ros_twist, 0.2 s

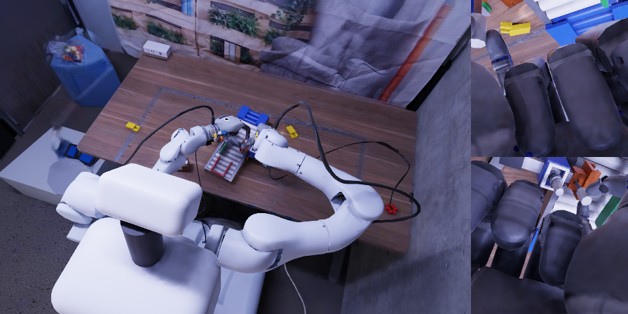R 473 -68 208, -14 34 -93, -89 36 27, 62, tips -58 -128 242, -53 -202 242, -19 -136 143, 4 -133 146, 21 -137 140. L 522 -34 140, 12 -31 -94, 99 -5 14, 9, tips -76 156 213, -76 175 214, -35 142 113, -14 142 110, 7 145 107. Camera -170 -242 1221, 48 18 -86, 34 -94 0

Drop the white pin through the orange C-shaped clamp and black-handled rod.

right_twist: {linear: {x: 0.006, y: -0.013, z: -0.001}, angular: {x: -0.01, y: -0.01, z: -0.02}}
right_gripper: {position: 0.064}
right_thumb: {thumb_x: 0.000, thumb_y: 0.000, thumb_z: 0.000}
right_index: {index_x: 0.000, index_y: 0.000, index_z: 0.000}
right_middle: {middle_x: 0.000, middle_y: 0.000, middle_z: 0.000}
right_ring: {ring_x: 0.000, ring_y: 0.000, ring_z: 0.000}
right_little: {little_x: 0.000, little_y: 0.000, little_z: 0.000}
left_twist: {linear: {x: 0.001, y: 0.003, z: -0.007}, angular: {x: 0.09, y: 0.04, z: 0.00}}
left_gripper: {position: 0.000}
left_thumb: {thumb_x: 0.000, thumb_y: 0.000, thumb_z: 0.000}
left_index: {index_x: 0.000, index_y: 0.000, index_z: 0.000}
left_middle: {middle_x: 0.000, middle_y: 0.000, middle_z: 0.000}
left_ring: {ring_x: 0.000, ring_y: 0.000, ring_z: 0.000}
left_little: {little_x: 0.000, little_y: 0.000, little_z: 0.000}
